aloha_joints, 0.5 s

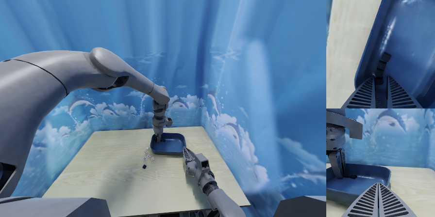R joints -123 -3 -9 -130 -6 -3 4, 270 -110 62, 94 22 -26, 23 -97 0, 0. L joints -37 2 137 -76 -95 54 -17, 381 76 21, 7 10 -99, -94 -31 -10, 26. Base. Camera -120 24 602, 86 1 -51, 0 -100 -1
[-0.647, 0.042, 2.386, -1.327, -1.658, 0.945, -0.302, 0.22, -2.143, -0.060, -0.149, -2.277, -0.102, -0.050, 0.076, 0.00, 0.000, 0.000, 0.000]

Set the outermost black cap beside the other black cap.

[-0.641, 0.042, 2.407, -1.291, -1.611, 0.924, -0.426, 0.19, -2.143, -0.060, -0.149, -2.277, -0.102, -0.050, 0.076, 0.00, 0.000, 0.000, 0.001]
